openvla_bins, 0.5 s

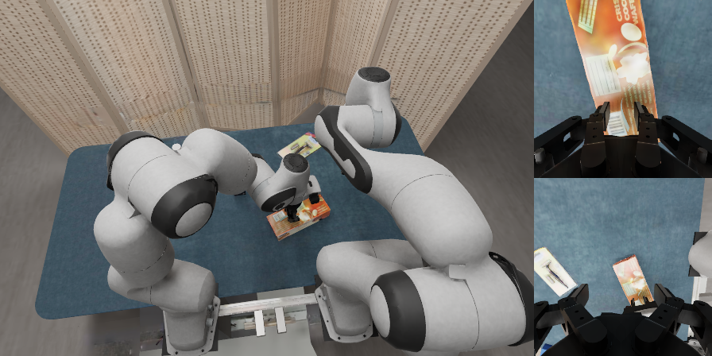R 231 -56 960, -1 52 85, 6 85 -52, 85. L 79 126 1118, 1 51 86, 27 83 -50, 32. Camera 1095, -1 -52 -86

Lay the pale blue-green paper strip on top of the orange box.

128 128 128 128 128 128 255 120 105 77 129 129 128 255
